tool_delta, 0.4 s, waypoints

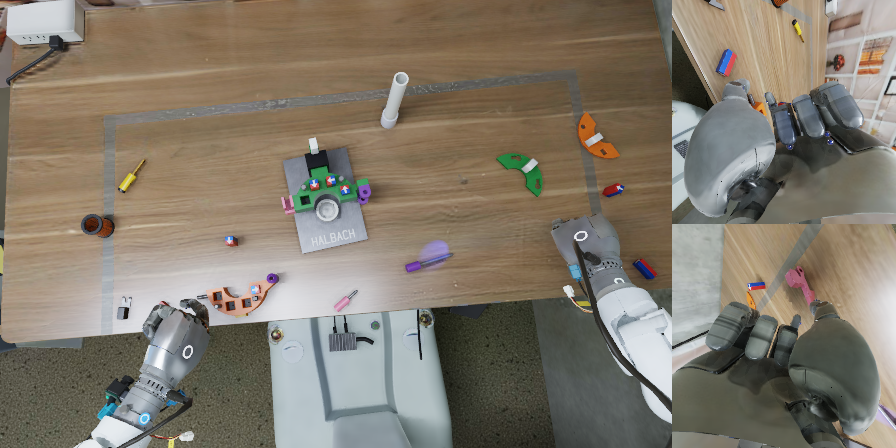R 456 827 92, 53 84 8, 8 5 -100, 23, tips -53 -145 234, -52 -173 233, -27 -142 136, -6 -143 132, 16 -145 128. L -296 804 -39, -53 71 47, 58 -11 81, 30, tips -49 149 226, -47 187 227, -21 153 128, -1 156 123, 20 157 118. Camera 888, 0 99 16, 100 0 0

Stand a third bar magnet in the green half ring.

R500500500500500500502t500499500 L468466517500500510503i500500500
